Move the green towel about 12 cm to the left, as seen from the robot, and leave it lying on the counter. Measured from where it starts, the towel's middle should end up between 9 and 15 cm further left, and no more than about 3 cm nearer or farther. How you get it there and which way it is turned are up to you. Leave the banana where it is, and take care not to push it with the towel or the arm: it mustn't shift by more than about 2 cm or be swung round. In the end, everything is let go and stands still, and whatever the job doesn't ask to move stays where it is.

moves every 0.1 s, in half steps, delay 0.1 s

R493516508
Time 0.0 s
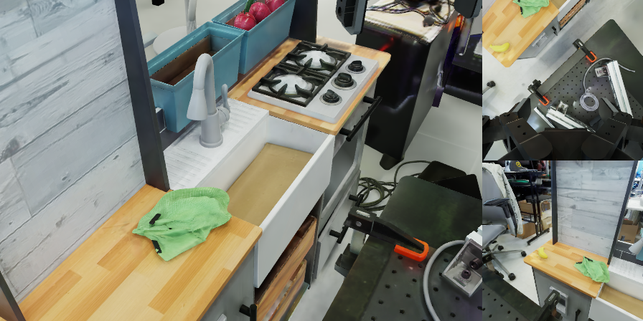C539 R530538339500600503597499526085

R486532517502496501500
R473564536503492502500
R466586545503490502500
R457610556503488502493
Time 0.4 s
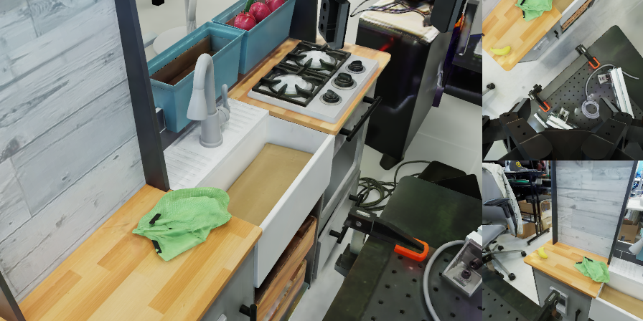C539 R526547345499600505596500529085

R454618559503486502493
R452624562503486502490
R453626561503486502500
R453626561503486502494
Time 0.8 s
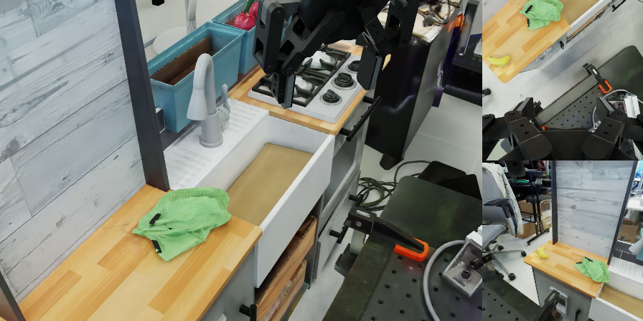C539 R516571359496600509592500538075

R451626560503486502500
R451624560503486502494
R451626560503486502500
R453626561503486502493
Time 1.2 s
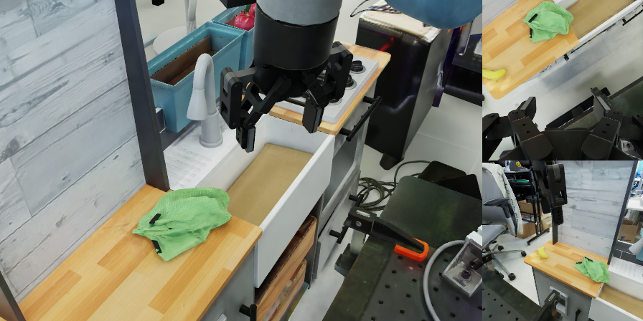C539 R508590369494599512589500545069

R451626560503486502500
R451624560503486502494
R451622560503486502500
R450624561503486502494
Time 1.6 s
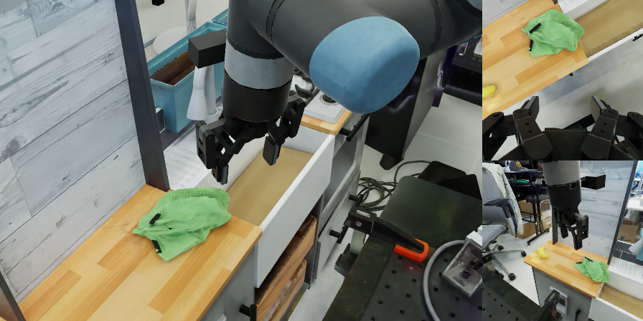C539 R499612381491599514585500553062

R450622561505486503500
R456614555503488502494
R459604548503488502500
R469576535502492501500
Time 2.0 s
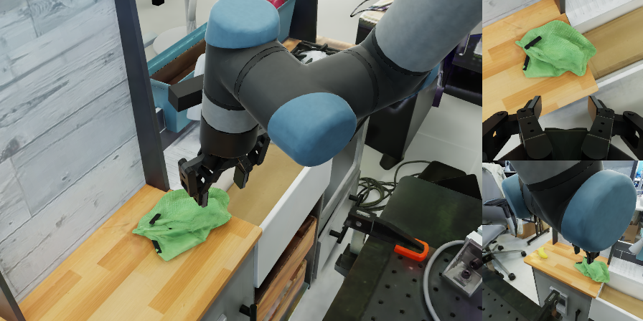C539 R490633392489598516581500559056

R477556524502494501500
R491526509
R497514501
R500504496
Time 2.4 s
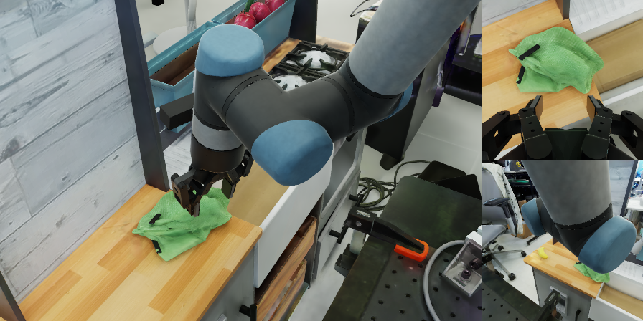C539 R488639396488598517579499561056

R500504496
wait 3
R487508511
R473516524
R452532545
R442544555
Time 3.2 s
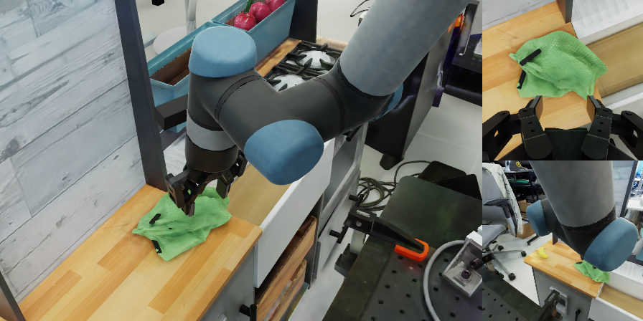C539 R483642399488598517579500561056

R443552553
R452554545500502500500
R472548526
R484540516
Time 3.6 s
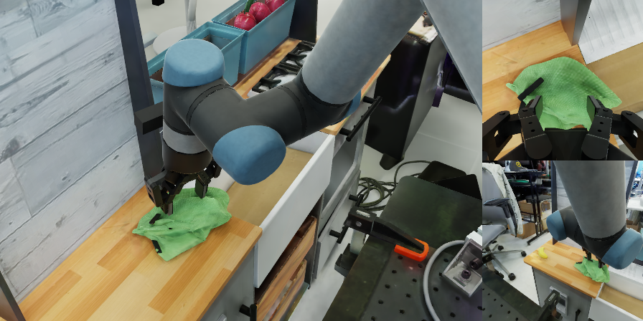C539 R474652408487598517580500561056

R497530505
R498526503
R500524500
R503522499
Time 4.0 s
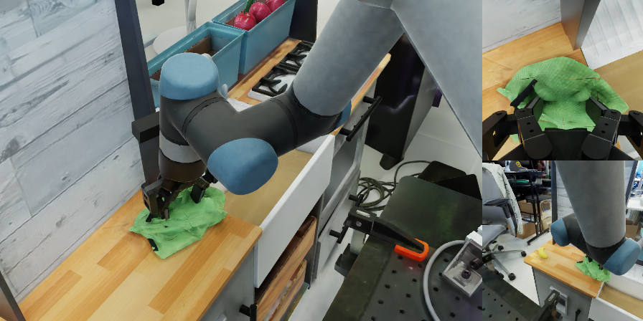C539 R473656409487598517580500561056

R503514499
R504508497
R503506499
R503506499
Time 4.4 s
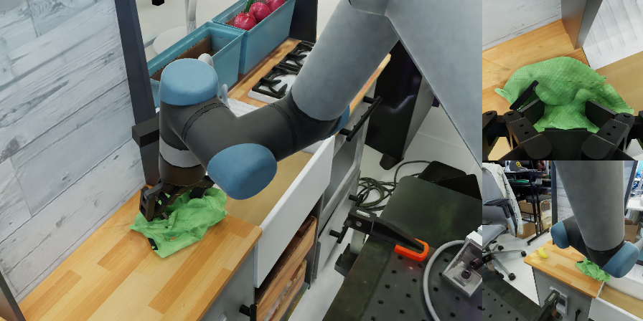C539 R473657408487598517580500561056

R503504499
R503504499
R503502499
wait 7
R496500491
R489500483
R476500464
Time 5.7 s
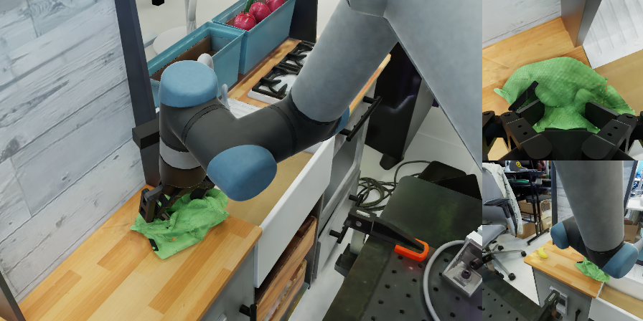C539 R473658407488598516580500560056

R467498452
R461498439
R457496437
R452494434
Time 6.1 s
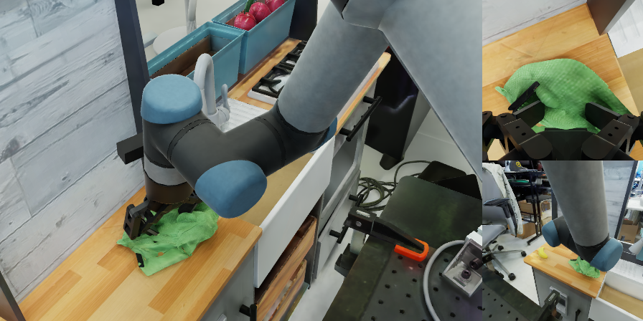C539 R467659397488598516580500560056

R452492434
R456492439
R460492444
R469494460
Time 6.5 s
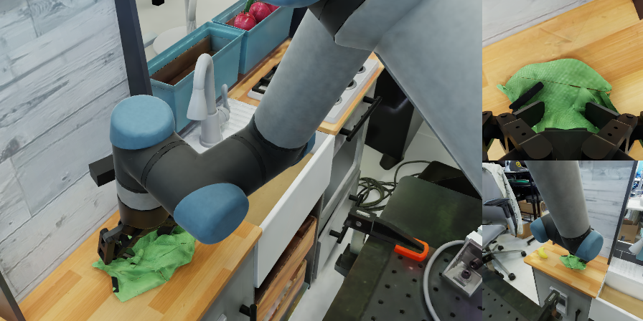C539 R460659386488598516580499560056

R475494470
R486494488
R491494495
R495494502
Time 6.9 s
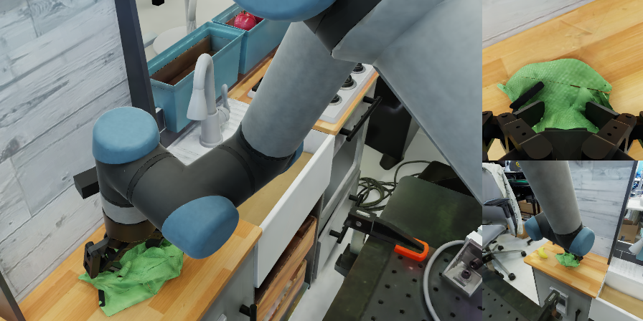C539 R458659382488598516580499560056

R495494502
R495494502
R496496503
R497496501
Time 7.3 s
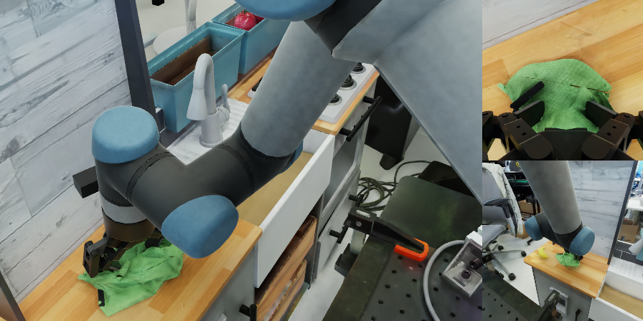C539 R457658382488598517580499560056

hold
hold
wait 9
R500486500
R500472500
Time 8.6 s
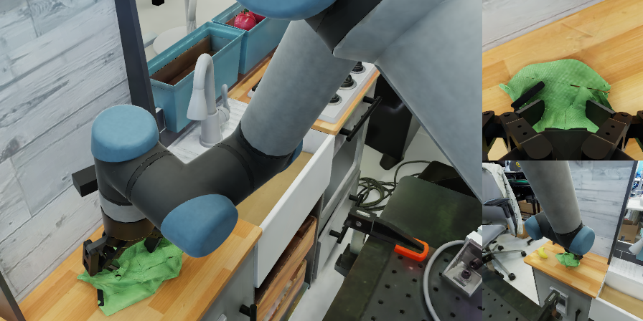C539 R457657382488598517580500560056

R501446498
R504430497
R513414484500500500529
R523410474500500500529
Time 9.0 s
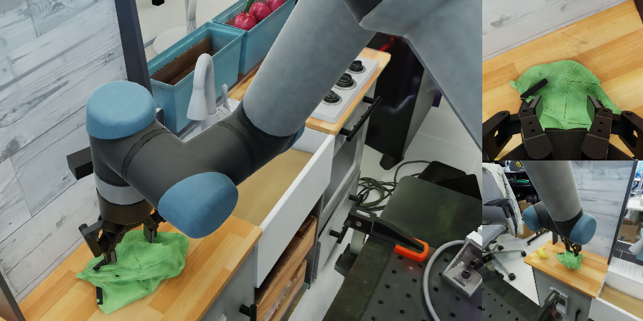C539 R457646381488598517580500560057

R536422460500500500528
R539436455500500500516
R533460461
R524472472
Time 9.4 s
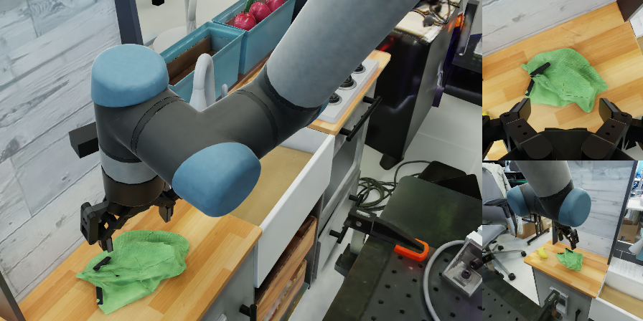C539 R464633374487598517580500561085

R512490486
R506496494
hold
hold
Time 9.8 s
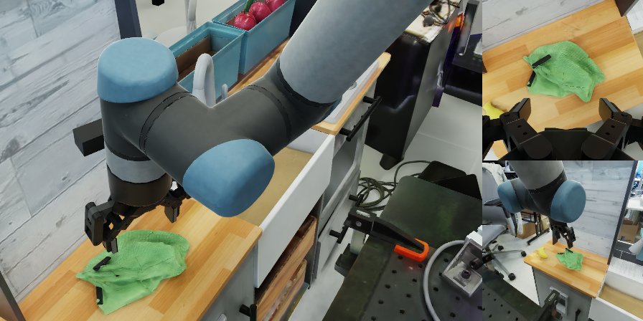C539 R465632372487598517580500561085

hold
hold
hold
hold
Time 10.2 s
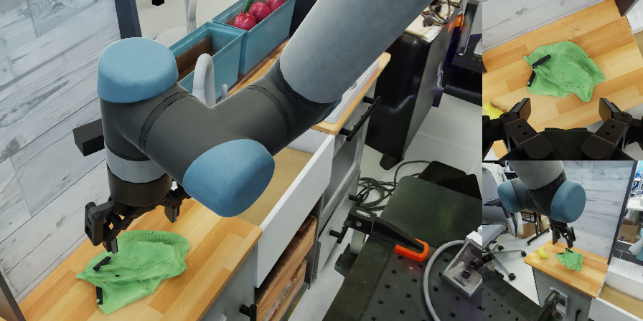C539 R465632372487598517580500561085

hold
hold
hold
hold
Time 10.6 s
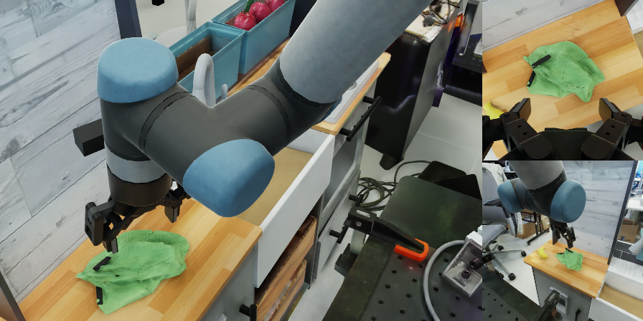C539 R465632372487598517580500561085

hold
hold
hold
hold
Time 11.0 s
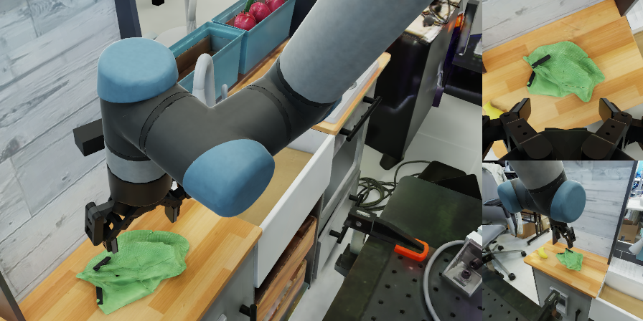C539 R465632372487598517580500561085

done
